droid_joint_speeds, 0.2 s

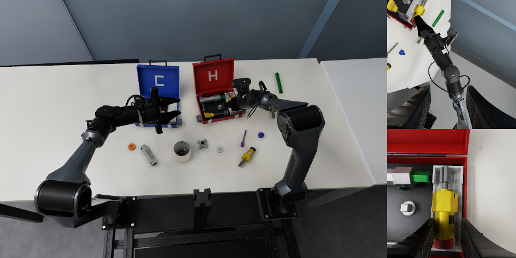R joints 10 111 -59 21 15 -18, 424 -199 49, 46 15 -87, 16 -98 -8, 31. L joints -6 75 -48 -83 55 -13, 289 61 256, 39 -89 -23, 50 -1 87, 41. Camera -153 26 922, 47 -3 -88, -5 -100 0

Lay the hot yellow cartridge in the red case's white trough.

[0.00, -0.04, 0.01, -0.03, 0.02, 0.03, 0.61, 0.00, 0.00, 0.00, 0.00, 0.00, 0.00, 0.59]
